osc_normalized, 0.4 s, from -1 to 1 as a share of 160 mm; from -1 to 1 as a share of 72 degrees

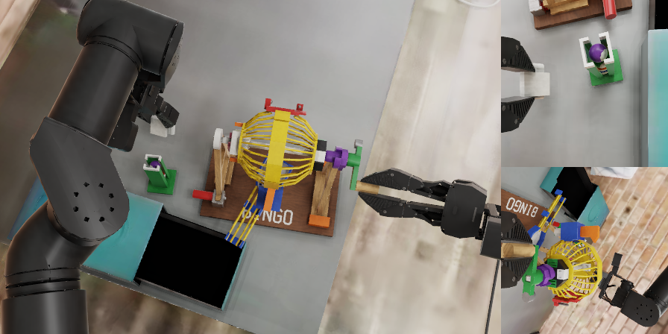R 406 -154 192, 33 90 -29, 85 -15 50, 17. L 586 215 83, 12 -9 -99, 33 94 -5, 32. Camera 154 42 1013, 33 0 -94, -1 -100 0

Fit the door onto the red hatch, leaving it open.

[0.018, -0.003, -0.035, 0.000, 0.000, 0.000, 0.79, 0.002, -0.001, 0.029, 0.000, 0.000, 0.000, 1.00]
